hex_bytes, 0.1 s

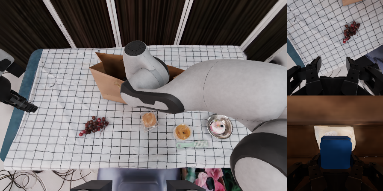R -27 725 325, 0 100 0, 97 0 -25, 55. L -378 473 163, -1 100 0, 87 1 -48, 51. Camera 842, 0 93 38, 100 0 0

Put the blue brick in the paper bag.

8087F980880A8068081FE80A8348187FE80183F65B
